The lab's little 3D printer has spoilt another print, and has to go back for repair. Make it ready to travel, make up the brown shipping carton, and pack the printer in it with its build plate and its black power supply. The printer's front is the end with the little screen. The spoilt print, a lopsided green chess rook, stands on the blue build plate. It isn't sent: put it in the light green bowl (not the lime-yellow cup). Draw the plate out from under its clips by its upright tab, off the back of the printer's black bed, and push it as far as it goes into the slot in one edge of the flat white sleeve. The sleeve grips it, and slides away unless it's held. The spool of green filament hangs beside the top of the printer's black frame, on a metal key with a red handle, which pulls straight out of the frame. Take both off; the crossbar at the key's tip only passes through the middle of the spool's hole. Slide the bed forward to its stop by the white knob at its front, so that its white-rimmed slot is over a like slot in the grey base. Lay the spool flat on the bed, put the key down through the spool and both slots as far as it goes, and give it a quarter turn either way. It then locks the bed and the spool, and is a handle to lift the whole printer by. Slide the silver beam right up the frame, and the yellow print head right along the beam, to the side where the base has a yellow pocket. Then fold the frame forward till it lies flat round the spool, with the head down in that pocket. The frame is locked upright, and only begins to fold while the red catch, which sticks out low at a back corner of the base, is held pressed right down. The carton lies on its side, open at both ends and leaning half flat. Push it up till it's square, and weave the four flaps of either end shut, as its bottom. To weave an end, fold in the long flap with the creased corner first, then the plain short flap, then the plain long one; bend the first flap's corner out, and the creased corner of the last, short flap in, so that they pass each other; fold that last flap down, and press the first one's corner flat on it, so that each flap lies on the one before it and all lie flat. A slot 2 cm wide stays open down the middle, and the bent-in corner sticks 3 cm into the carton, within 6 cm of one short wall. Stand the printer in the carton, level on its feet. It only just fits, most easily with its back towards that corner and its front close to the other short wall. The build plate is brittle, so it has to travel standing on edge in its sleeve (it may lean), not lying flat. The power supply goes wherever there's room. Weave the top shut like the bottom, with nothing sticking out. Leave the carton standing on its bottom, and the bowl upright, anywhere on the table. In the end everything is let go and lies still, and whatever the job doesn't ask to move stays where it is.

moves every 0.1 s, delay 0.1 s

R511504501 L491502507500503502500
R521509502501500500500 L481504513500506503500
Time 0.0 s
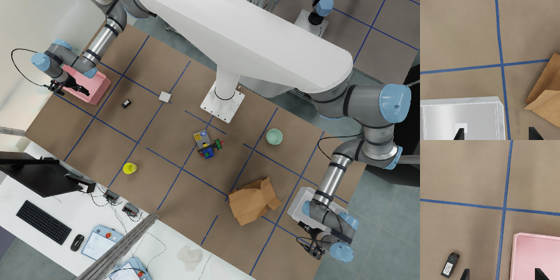C583 R289783360500599485408506538087 L642778156503600498418504557088

R543517504503499500500 L462508527500512506500
R562524506504499500500 L445512538499518509500
R577530508505499499500 L432515547499522511500
R586534509505499499500 L424517553499525513500
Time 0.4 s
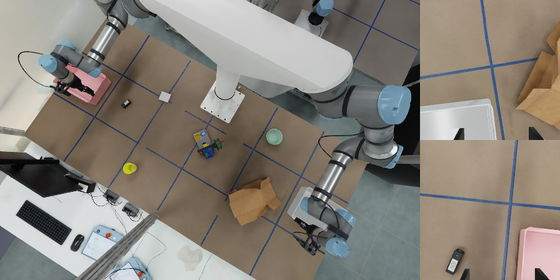C583 R298787361500599487408505538087 L634780161499600497423501564088

R591536509505498499500 L419517557499526514500
R594536510505498499500 L417517559500527514500
R595536510505498499500 L416517560500527514500
R596536510506498499500 L416518561500528514500
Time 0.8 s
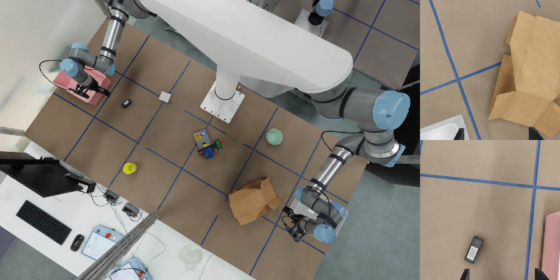C583 R316794363501600491407504538087 L617784172489599497436495577088

R597537510506499499500 L416518561500528514491
R597537510506499499500 L416518562499528514491
R597537510506499499500 L416518562499528514486
R597537511505499499500 L416518562499527514486
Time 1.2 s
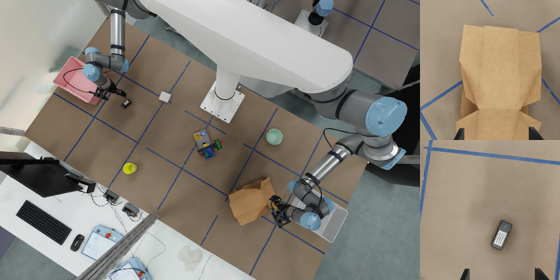C583 R342805366502600497407503537087 L594789187476597501460489591084

R597537511505498499500 L415517561499527514490
R597537511505498499500 L415517561500527515490
R597537511505498499500 L416518561500527514490
R597537511506498499500 L416518561500528514491
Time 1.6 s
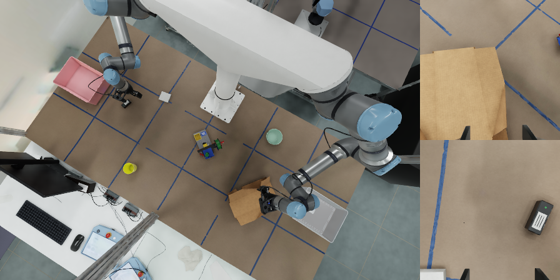C583 R364814369502600502407501536087 L574793201466594507483486598072

R595536510505499499500 L416518561500528514490
R592535509505499499500 L416518561499528514491
R580530508504499499500 L416518561499528515490
R568525507504499499500 L416518561499528515491
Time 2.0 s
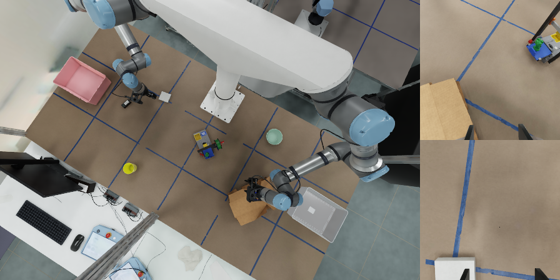C583 R387823371503600507406500535087 L553798215458589516507486599063

R551518505503499499500 L416518561499527515494
R538513504 L416518561499527514495
R524508502 L416518561499527514500
R515504501 L416518561499528514500
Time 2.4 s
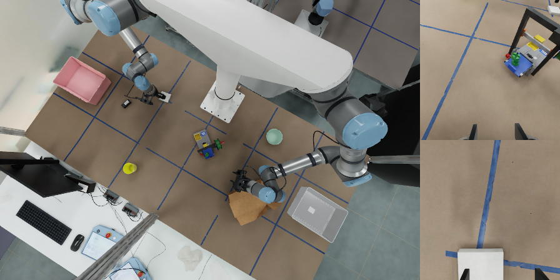C583 R400828373503599509406500534087 L533802230452584526531489594055

R508502500 L419517560499527514500
R505501500 L421517558500526514500
R503500500 L432514551500523512500
R502500500 L442512543500519510500
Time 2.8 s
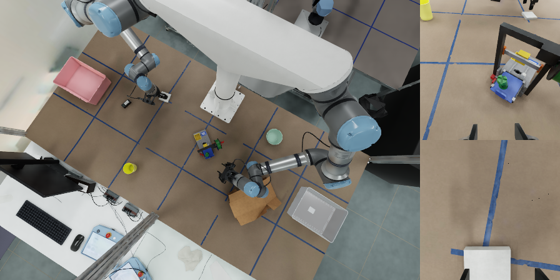C583 R403829373504599510406500534087 L513806243449578536552495585055

L457509533500515507500
L469506524500511505500
L480504516500507503500
L488502509500504502500
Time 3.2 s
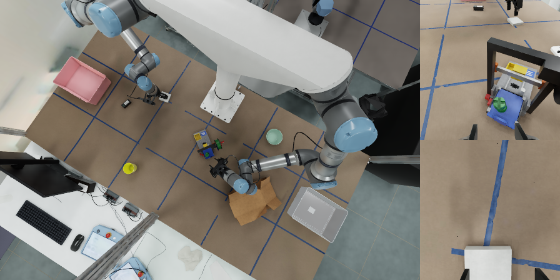C583 R403829373504599510406500534087 L502809252450575543564499577055

L494501505
L497501503
L498500502
hold
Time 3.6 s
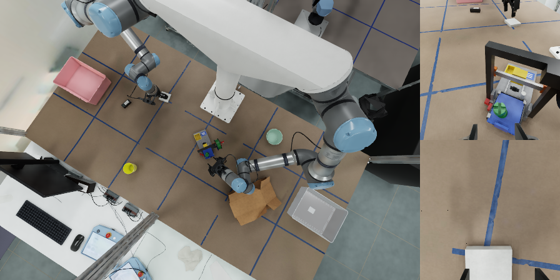C583 R403829373504599510406500534087 L500809253450575544565500576055

hold
hold
hold
hold
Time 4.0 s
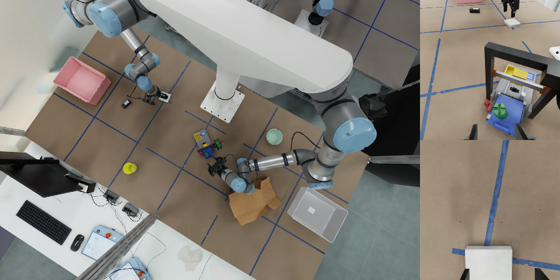C583 R403829373504599510406500534087 L499809253450574544566500575055

hold
R507505501 L497509507
R514511503 L494518513
R517517504 L489529521
R518522505 L486537527
R514525504 L483539528
R510526504 L482538527
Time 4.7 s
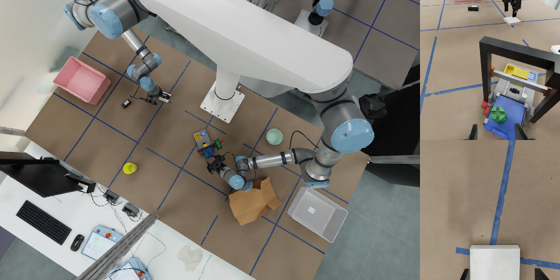C583 R406832374504599510406500534087 L497815258450574544566500575055

R506523503 L484531521
R504521503 L486524516
R502514502 L491516510
R501508501 L495509505
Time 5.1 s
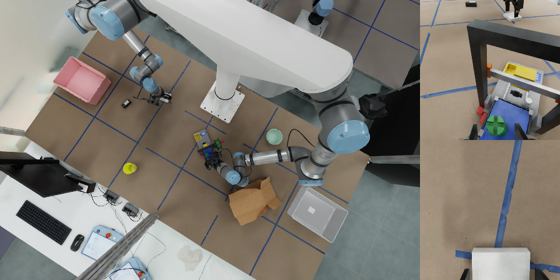C583 R408838375504599510406500534087 L493823263450574544566500575055

R501504501 L498505503500500500460
R501502500 L499502501500500500460
R501502500 L500501501500500500460
R500502500
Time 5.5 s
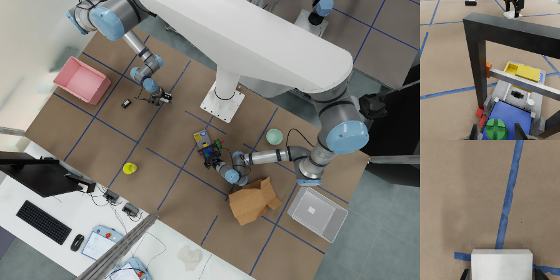C583 R408839375504599510406500534087 L492825264450574544566500575048

R500502501500500500478 L500500500500500500472
R500502501500500500478 L500501500500500500485
R500502501500500500478 L500501500500499500486
L500502500500499500486
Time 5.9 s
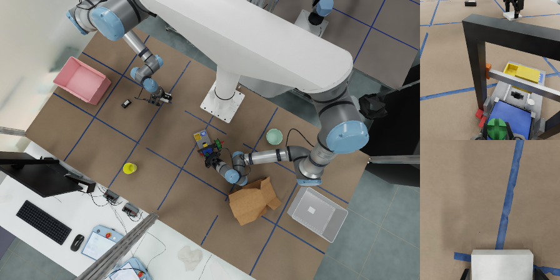C583 R408839375504599510406500534082 L492825264450574544566500575026

R500501500500500500488 L500502499500499499486
R500500500500500500488
R500500501500500500488 L501502499
L501502499
L501502499
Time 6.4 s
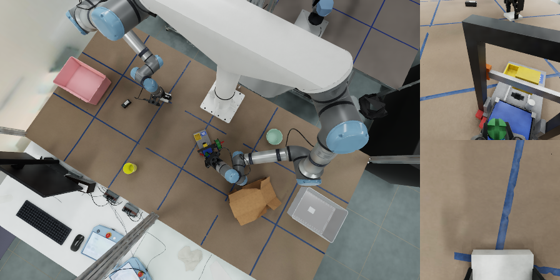C583 R409839375504599510406500534078 L492825265449574544566500575026

L501501499
L501501499
L501501499
L501501499
L501501499
L501501499
L501502499
L501502499
L501502499
L501502499
L501502499
R499488501 L504490497
R499476501 L506478495
R500461498 L510461491
R501448494500502500490 L513445487
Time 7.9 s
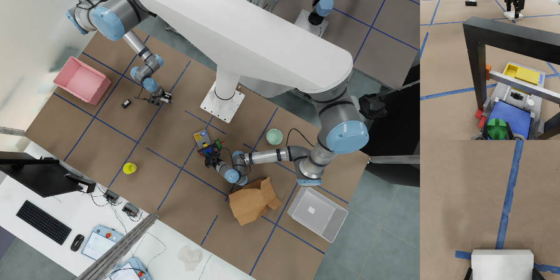C583 R409837375504599509406500534078 L492823264450575544565499576026

R505449484500506500490 L521445487499502500490
R508454475500510500490 L528449487499504500490
R515464456500517500490 L545459489498509500490
R522473439500523500490 L561469491497513499490
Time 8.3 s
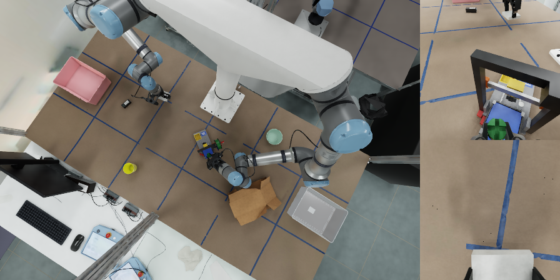C583 R410826372504599509407500537078 L496811262450575544567500575026

R528480423500529500490 L576478495496517498490
R532485413500533500490 L587483498495520498490
R533489407501536500490 L592488504495521498490
R535490403501537500490 L595491508495521498490
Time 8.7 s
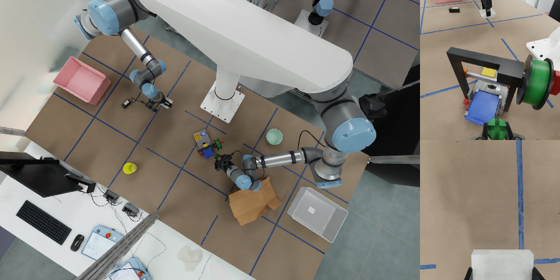C583 R416821355506599508418500557078 L513805261457577548576501565026

R535490401500538500490 L598494514495521498490
R535490400500538500490 L600496518495521498490
R535490400500538500490 L600498523495520498490
R535491400500538500490 L600500526496520498490
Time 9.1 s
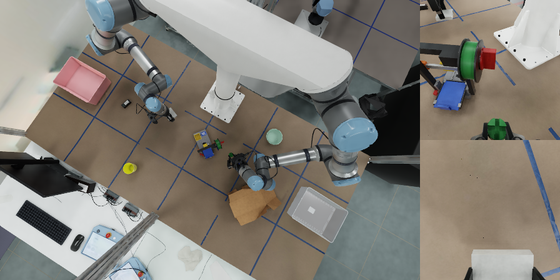C583 R425820332508599506439500579078 L536804264468580551586502551026

R535491400500539500490 L599501530496519498490
R535491400500539500490 L599502532496519498490
R535491400500539500490 L599503535496519498490
R535490400500538500490 L598505537496518498490
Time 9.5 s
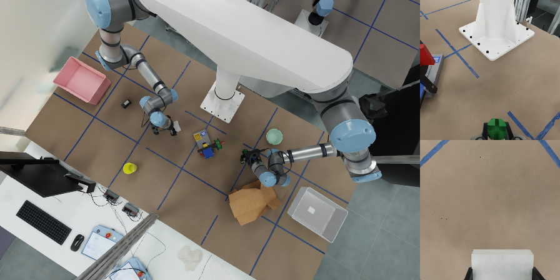C583 R433818311510599503464500593078 L557804270476582553592502538026

R535490400500538500490 L594506538496517498490
R535490400500538500490 L590506538496516498490
R535490400500538500490 L589507540496516498490
R535491400500538500490 L589508542497515498490
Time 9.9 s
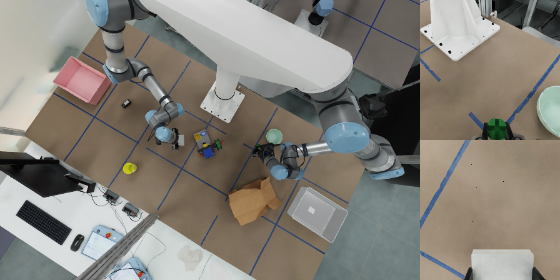C583 R444816285510599500499500600078 L583806280487584553597502522026

R535490400500538500490 L588508543497515498490
R535490400500539500490 L586509543497514499490
R534490402500538500490 L575507538497512499490
R533490404500537500490 L564506532497511499490
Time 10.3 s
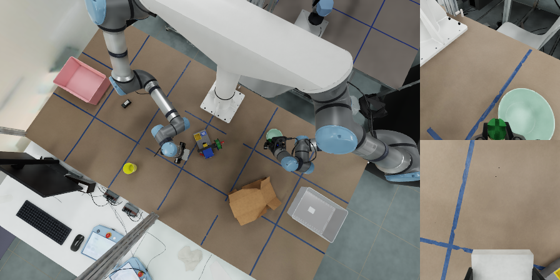C583 R453815261509600497530500595078 L604809291494586551600501510026

R528491417500532500490 L548503524498508499490
R524492429500527500490 L535502517499506500490
R517493447500520500490 L522501510499503500490
R512494461499515500490 L513500506
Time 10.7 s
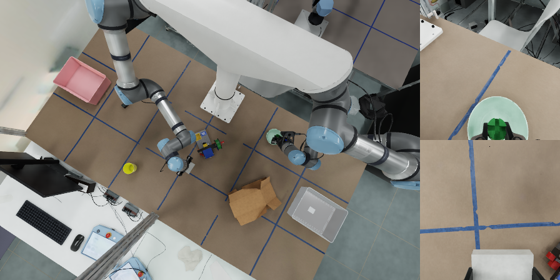C583 R461814241508600495555500583078 L616810298499587550600500502026

R507496475499509500490 L507500503
R503497484499505500490 L504500501
R500497491 L502500500
R499497494
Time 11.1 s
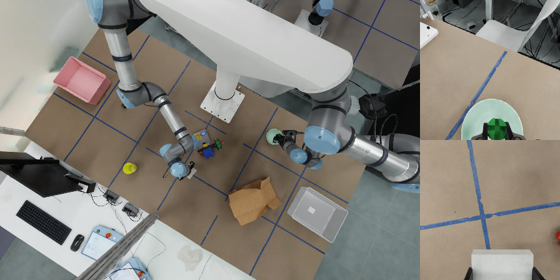C583 R463813234508599494563500578078 L618810299499587550600500501026

R498497496
R498497497
R498498498
R499498499
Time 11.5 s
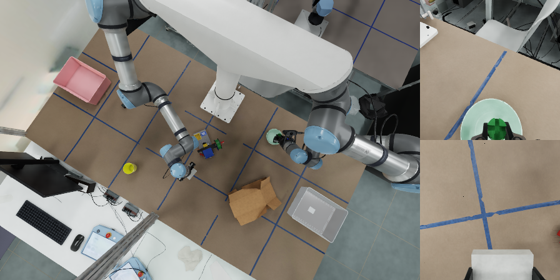C583 R463813233508599493563500578078 L619810299499587550600500501026

hold
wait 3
L498511502
L497523503
L496538504
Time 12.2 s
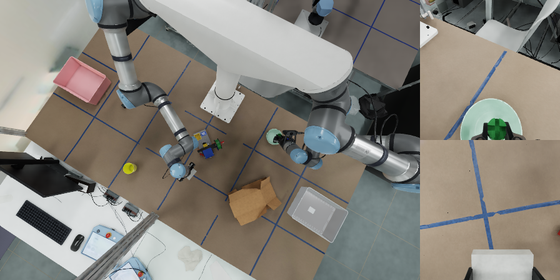C583 R463812232508599493563501577078 L619811299499587550600500501026

L495550505
L495552505
L496551504
L497542503
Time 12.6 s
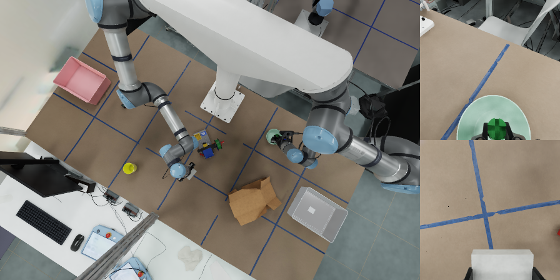C583 R463812232508599493563501578078 L618821300499587550600500501026

L498533502
L499522501
L499513500
L499507500500500500516
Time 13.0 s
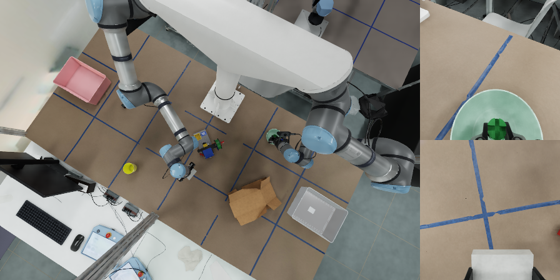C583 R463812232508599493563501578078 L617829300499587550600500501026

L499503501500500500516
L499502501500500500516
L500501501500500500516
L500502501500500500509
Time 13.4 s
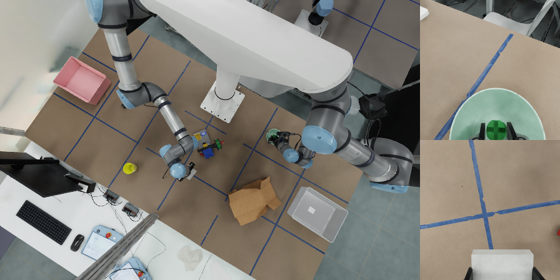C583 R463812233508599493563501578078 L617830300499587550600500501038

hold
hold
hold
hold
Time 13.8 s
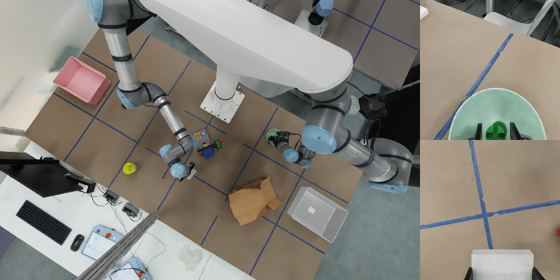C583 R463812233508599493563500578078 L617831300499587550600500501042

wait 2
L500488497
L500476494
L500457489
L500443484
L492444482
L485448481500499500500
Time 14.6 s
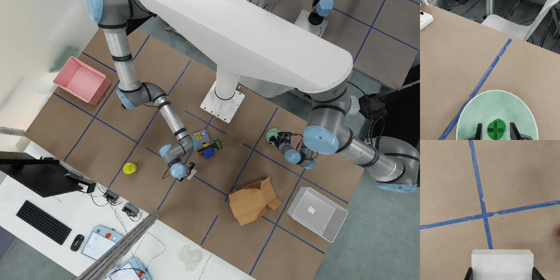C583 R463812233508599493563500578078 L617823298499587550600500501042

L467463479501497500500
L451477476501495500500
L433488473501493500500
L418496470501492500500
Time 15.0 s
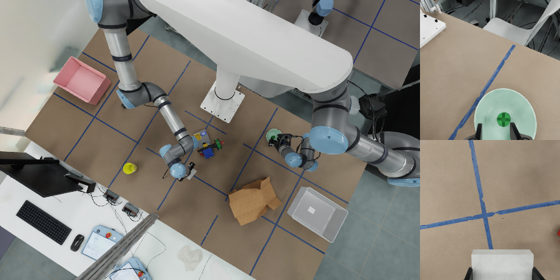C583 R463812233508599493563500578078 L612813294499587550600500503042

L409500467501491500500
L404502465501490500500
L401503464501490500500
L400503464501490500500
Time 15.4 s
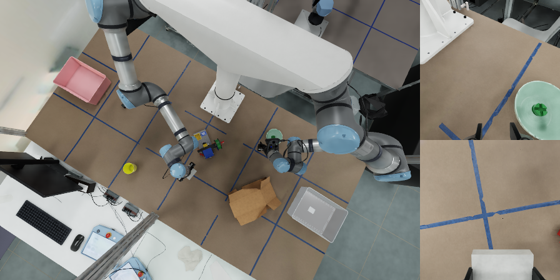C583 R463812233508599493563500578078 L590813286494586550599500511042

L399503464501490500506
L399503464501490500506
L399503464501490500508
L399504464501490500508
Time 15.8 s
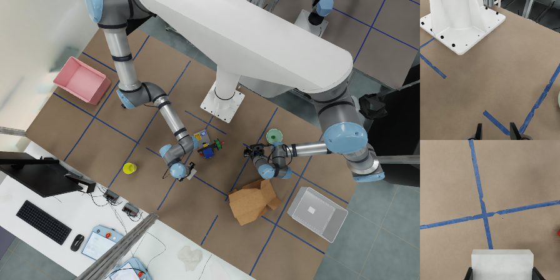C583 R463812233508599493563500578078 L566814277490586550598500519045

L399504464501490500500
L399504464501490500500
L400504464501489500500
L400504464501489500500
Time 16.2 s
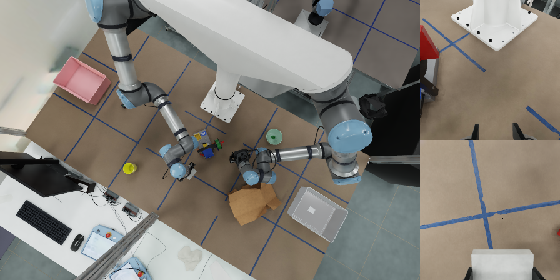C583 R463812233508599493563500578078 L544815269486585550597500526050

L402504465501490500500
L404503466500490500500
L417502470500492500500
L429502474500493500500
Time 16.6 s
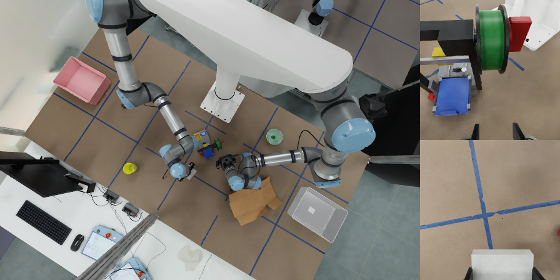C583 R463812233508599493563500578078 L518817260482585549594500535050

L447501480500495500500
L461501485500496500500
L476500490
L486500494
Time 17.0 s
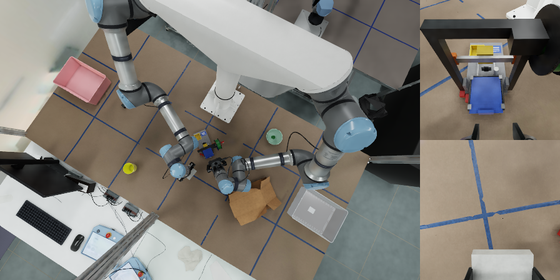C583 R463812233508599493563500578078 L504817254479585548592500539050

L493499496
L497499498
L499499498
hold
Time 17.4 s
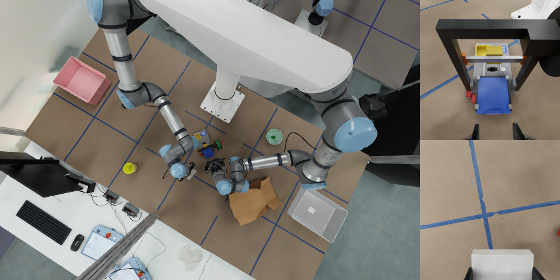C583 R463812233508599493563500578078 L501817253479585548591500540050

hold
hold
L498510506
L495521512
L493530518
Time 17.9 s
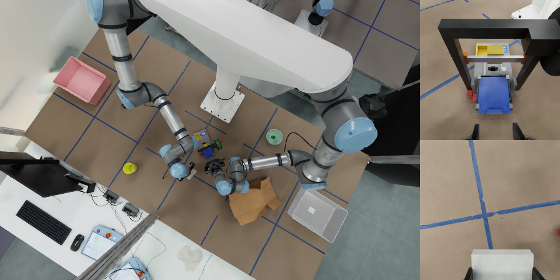C583 R463812233508599493563500578078 L501818253479585548591500541050

L491536522
L492532520
L494528517
L496519512
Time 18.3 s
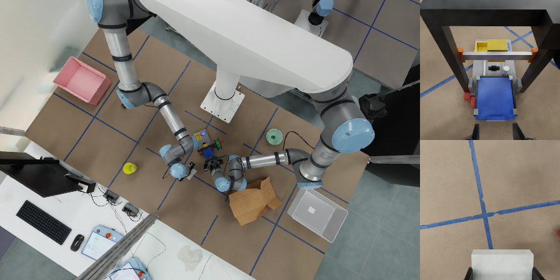C583 R463812233508599493563500578078 L499825257479585548591500541050

L498511508
L499506505500500500466
L499504504500500500466
L499502503500500500466
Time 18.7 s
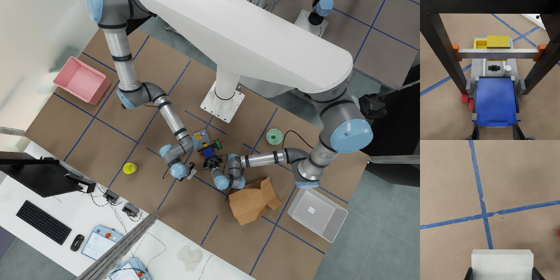C583 R463812233508599493563500578078 L498828259479585548591500541050

L500502503
L500502503501500500481
L500502502500500500487
L500502501500500500487
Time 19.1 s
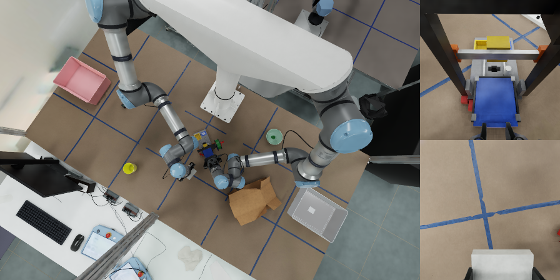C583 R463812233508599493563500578078 L498828260478585548591500541030

L501501500500500500487
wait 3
L506500488
L511501477
L517500462
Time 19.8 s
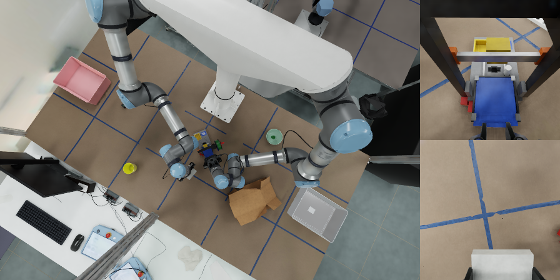C583 R463812233508599493563500578078 L498829260478585548591500541030

L522500449
L524499445
L525498443
L522488449
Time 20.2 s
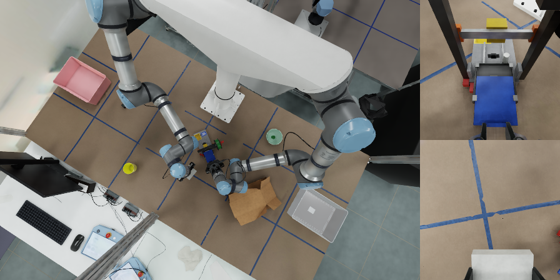C583 R463812233508599493563500578078 L503829250478585548591500541030

L518478456
L509469456500495500490
L501463454500491500490
L488459442500482500490
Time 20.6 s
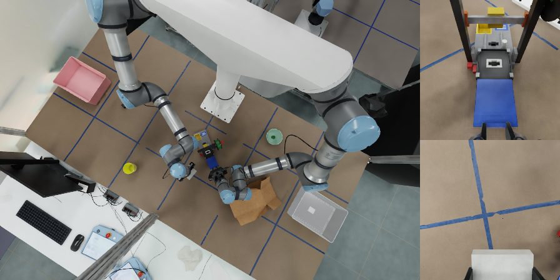C583 R463812233508599493563500578078 L507826240478585548591500541030

L478457431500474500490
L470457424500469500490
L467458421500466500490
L469464432500470500490
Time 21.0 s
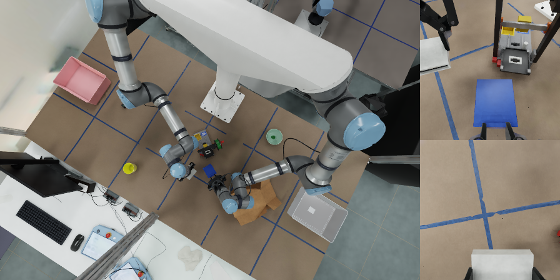C583 R463812233508599493563500578078 L503816224470585543582500558030

L471470444500475500490
L472480466500482501490
L472489484500488501490
L476495497500493501490
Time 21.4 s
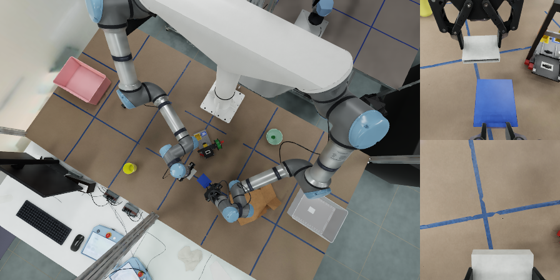C583 R463812233508599493563500578078 L497810211462585536568499573030

L479498504500496500490
L486500506
L491500505
L495500502
